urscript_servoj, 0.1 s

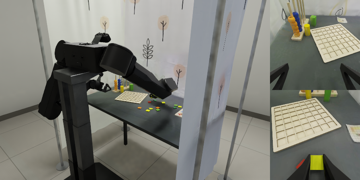R joints -56 8 43 -30 -5 68 -4, 563 -8 49, 8 84 -54, 100 -9 1, 23. L joints -20 -11 10 126 15 -2 -44, 331 275 113, 89 0 -45, 0 -100 0, 99. Camera -559 -776 589, 72 60 -34, 64 -77 0
servoj([-0.9746, 0.1420, 0.7429, -0.5174, -0.0812, 1.1941, -0.0616]) # right
rq_move(196) # right
servoj([-0.3542, -0.1877, 0.1758, 2.2004, 0.2562, -0.0268, -0.7613]) # left
rq_move(2) # left

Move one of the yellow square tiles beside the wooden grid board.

servoj([-0.7714, 0.2207, 0.6299, -0.8747, -0.2740, 1.0774, 0.2511]) # right
rq_move(213) # right
rq_move(3) # left
